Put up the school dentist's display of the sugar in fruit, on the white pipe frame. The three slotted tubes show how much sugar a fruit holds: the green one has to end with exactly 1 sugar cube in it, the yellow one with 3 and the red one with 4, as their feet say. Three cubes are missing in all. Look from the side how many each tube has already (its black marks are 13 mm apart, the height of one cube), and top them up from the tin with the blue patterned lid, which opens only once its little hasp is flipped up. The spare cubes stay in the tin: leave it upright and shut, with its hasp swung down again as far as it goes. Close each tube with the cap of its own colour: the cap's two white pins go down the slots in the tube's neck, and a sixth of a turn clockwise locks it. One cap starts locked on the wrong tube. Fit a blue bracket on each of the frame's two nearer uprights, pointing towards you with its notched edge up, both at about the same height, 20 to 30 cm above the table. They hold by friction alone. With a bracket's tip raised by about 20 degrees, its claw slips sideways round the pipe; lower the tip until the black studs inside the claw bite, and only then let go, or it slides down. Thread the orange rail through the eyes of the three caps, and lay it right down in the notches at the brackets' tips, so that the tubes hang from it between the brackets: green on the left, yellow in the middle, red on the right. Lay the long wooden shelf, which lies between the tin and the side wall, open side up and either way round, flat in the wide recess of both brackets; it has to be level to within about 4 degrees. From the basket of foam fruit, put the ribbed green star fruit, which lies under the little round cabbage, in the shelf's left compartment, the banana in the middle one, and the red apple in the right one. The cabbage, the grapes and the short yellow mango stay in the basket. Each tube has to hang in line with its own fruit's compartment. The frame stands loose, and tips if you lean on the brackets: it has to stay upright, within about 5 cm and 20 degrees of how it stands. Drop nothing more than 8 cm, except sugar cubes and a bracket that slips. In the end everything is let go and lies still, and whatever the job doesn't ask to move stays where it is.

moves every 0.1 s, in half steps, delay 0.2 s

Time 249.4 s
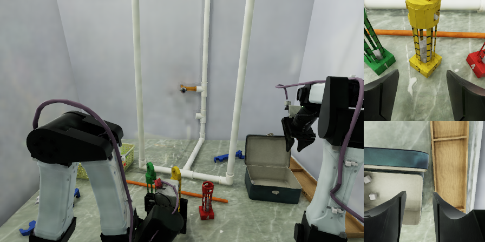C521 R608592421504586551600499494034 L494619375519510598598501481064

R507480512506502502500
R506478510506502502500
R506480510506502502500
R506480510506502502500
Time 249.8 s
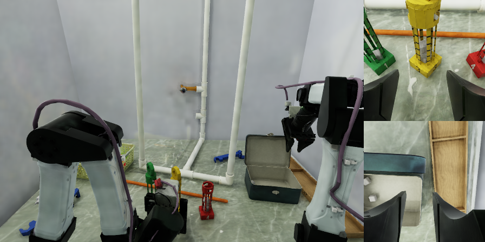C521 R608593421504586551600499492034 L494619375519510598598501481064

R506482508
R504490502
hold
R496502498
